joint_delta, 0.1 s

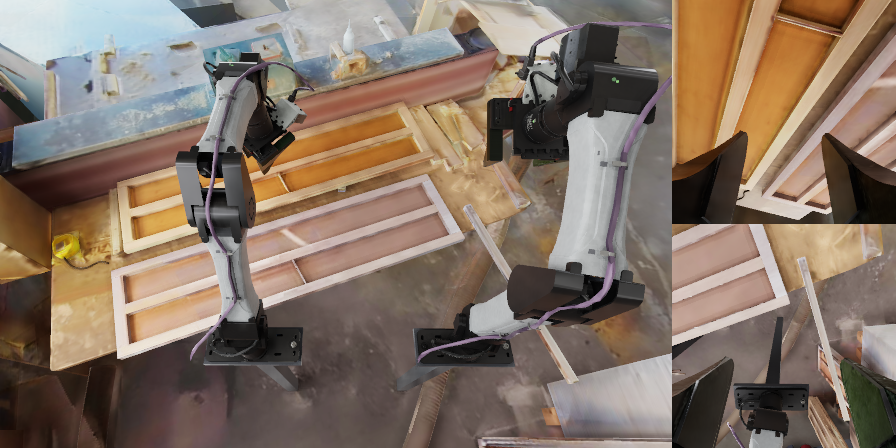R joints -10 85 111 -88 -5 -9, 273 -268 327, 49 1 -87, 1 -100 -1, 87. L joints -1 117 111 -76 3 47, 403 240 156, 15 -6 -99, -73 -68 -7, 60. Camera -157 48 856, 48 0 -88, 1 -100 0

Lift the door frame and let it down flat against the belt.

L478592572486470606494
